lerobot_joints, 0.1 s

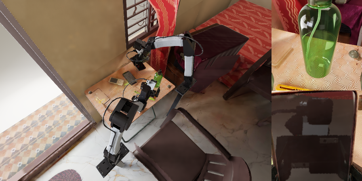R joints 27 107 87 -49 3 41, 390 -210 126, 34 12 -93, -21 -96 -20, 77. L joints -73 120 62 41 -1 0, 161 -138 106, 28 -91 -30, -96 -29 0, 98. Camera -152 353 946, 38 -37 -85, -70 -71 0
{"right_j1.pos": 27.0, "right_j2.pos": 106.9, "right_j3.pos": 86.7, "right_j4.pos": -48.9, "right_j5.pos": 2.7, "right_j6.pos": 40.7, "right_grip.pos": 78, "left_j1.pos": -73.4, "left_j2.pos": 119.7, "left_j3.pos": 61.6, "left_j4.pos": 40.6, "left_j5.pos": -0.5, "left_j6.pos": 0.0, "left_grip.pos": 100}

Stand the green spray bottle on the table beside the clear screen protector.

{"right_j1.pos": 27.0, "right_j2.pos": 107.0, "right_j3.pos": 86.8, "right_j4.pos": -48.4, "right_j5.pos": 2.9, "right_j6.pos": 40.6, "right_grip.pos": 37, "left_j1.pos": -73.4, "left_j2.pos": 119.1, "left_j3.pos": 61.8, "left_j4.pos": 41.8, "left_j5.pos": -0.1, "left_j6.pos": 0.0, "left_grip.pos": 100}
